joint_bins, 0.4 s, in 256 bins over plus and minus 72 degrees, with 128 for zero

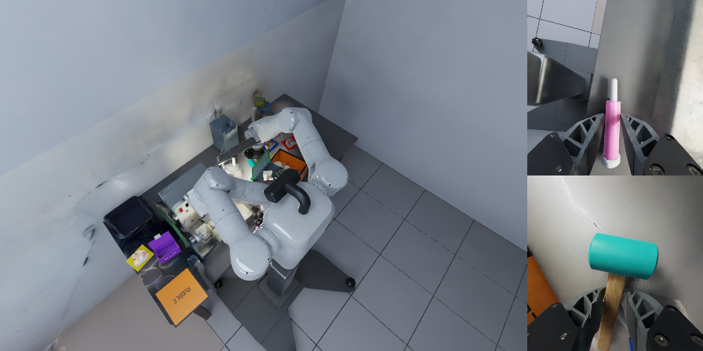R joints -167 64 107 -69 65 12 40, 469 -326 23, -1 -7 -100, 99 -16 0, 22. L joints -8 -105 41 -109 31 -41 -54, 184 -31 23, 12 23 -97, 97 16 16, 19. Camera -181 348 1260, 38 -41 -83, -72 -69 1

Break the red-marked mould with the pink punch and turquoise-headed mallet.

128 128 128 129 128 128 128 108 130 129 127 128 128 127 126 124
